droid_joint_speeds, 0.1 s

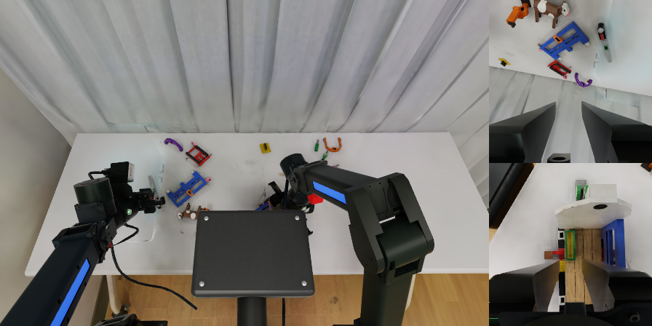R joints 19 118 68 -40 -19 76, 307 -82 74, -10 27 -96, 84 53 6, 28. L joints 12 72 33 -9 18 1, 325 268 194, 69 -15 -70, 0 98 -21, 29. Camera 21 13 852, 52 1 -85, 2 -100 0

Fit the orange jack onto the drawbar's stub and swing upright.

[-0.57, -1.05, -1.00, 0.83, 0.03, 0.01, 0.66, -0.23, 0.22, -0.04, 0.12, -0.02, -1.55, 0.64]
